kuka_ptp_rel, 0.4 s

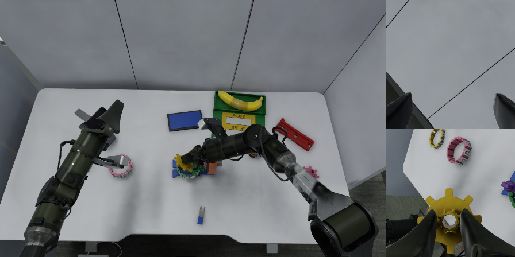R joints 29 106 -77 58 55 -28, 303 36 213, -3 79 -62, 43 -54 -72, 23. L joints 0 62 -39 44 -28 93, 359 227 377, 95 -32 1, 23 65 -72, 79. Camera 17 27 952, 46 0 -89, 3 -100 2

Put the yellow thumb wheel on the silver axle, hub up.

R: PTP_REL {A1 2.18, A2 2.36, A3 -2.09, A4 -17.91, A5 -4.79, A6 -11.88}
R: GRIP(0.0)
L: PTP_REL {A1 -0.50, A2 -2.55, A3 -2.62, A4 -16.17, A5 21.97, A6 -7.64}
L: GRIP(80.2)
